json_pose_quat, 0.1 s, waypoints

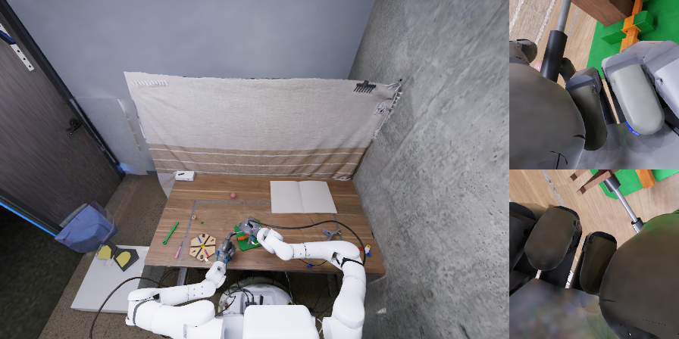R 460 95 221, 7 7 -99, -90 -42 -9, 92, tips -25 -114 238, -28 -220 239, 4 -138 136, 28 -137 128, 36 -151 114. L 499 184 136, 79 -59 18, 25 4 -97, 25, tips -54 150 220, -51 182 221, -24 140 124, -1 144 121, 16 150 113. Camera -42 73 1317, 67 -2 -74, -2 -100 1
{"right": {"position": [0.460, 0.095, 0.221], "rotation": [0.049, -0.842, 0.537, -0.010], "gripper": 0.092, "thumb": [-0.025, -0.114, 0.238], "index": [-0.028, -0.220, 0.239], "middle": [0.004, -0.138, 0.136], "ring": [0.028, -0.137, 0.128], "little": [0.036, -0.151, 0.114]}, "left": {"position": [0.499, 0.184, 0.136], "rotation": [0.405, -0.234, 0.595, -0.654], "gripper": 0.025, "thumb": [-0.054, 0.150, 0.220], "index": [-0.051, 0.182, 0.221], "middle": [-0.024, 0.140, 0.124], "ring": [-0.001, 0.144, 0.121], "little": [0.016, 0.150, 0.113]}}

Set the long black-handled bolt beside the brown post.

{"right": {"position": [0.460, 0.083, 0.218], "rotation": [0.049, -0.842, 0.537, -0.011], "gripper": 0.058, "thumb": [-0.021, -0.125, 0.239], "index": [-0.022, -0.208, 0.240]}, "left": {"position": [0.495, 0.191, 0.135], "rotation": [0.405, -0.234, 0.594, -0.654], "gripper": 0.028, "thumb": [-0.053, 0.151, 0.220]}}
